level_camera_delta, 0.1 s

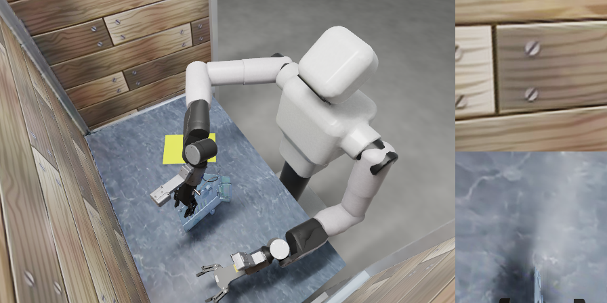R -154 866 348, -29 91 -31, -69 2 72, 44. L -71 938 119, -89 27 -37, -39 -2 92, 70. Camera 1075, 0 83 56, 100 0 0

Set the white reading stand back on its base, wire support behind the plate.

R499503497500499499499
